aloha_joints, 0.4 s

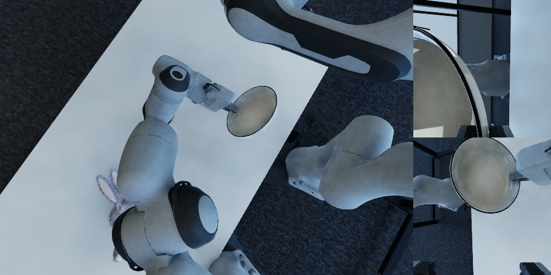R joints 8 -19 -15 -123 -10 80 -53, 358 -331 372, -43 -5 -90, 90 6 -44, 64. L joints -13 54 -32 -85 -31 80 -90, 338 -206 133, -96 -17 -22, 21 3 -98, 7. Camera 283 14 918, 8 -12 -99, -78 -63 1
[-0.220, 0.940, -0.558, -1.478, -0.540, 1.388, -1.577, 0.08, 0.143, -0.323, -0.262, -2.154, -0.174, 1.395, -0.932, 0.83]

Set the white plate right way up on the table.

[-0.328, 0.811, -0.477, -1.579, -0.379, 1.696, -1.546, 0.00, 0.073, -0.333, -0.378, -2.179, -0.194, 1.592, -1.021, 1.00]
